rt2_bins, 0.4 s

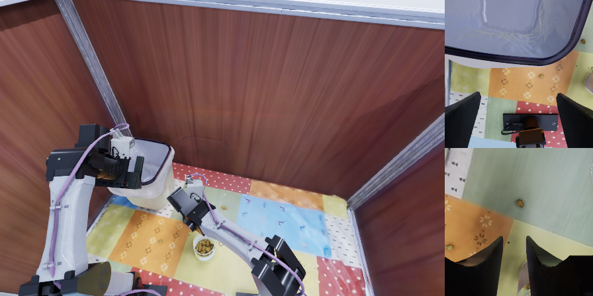R 269 63 120, 59 17 -79, 18 -98 -9, 26. L 273 270 312, 49 -1 -87, -2 -100 0, 87. Camera -45 -56 871, 67 2 -74, 7 -100 3

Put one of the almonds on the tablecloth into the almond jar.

0 145 136 103 130 119 145 178 128 128 128 128 128 128 0
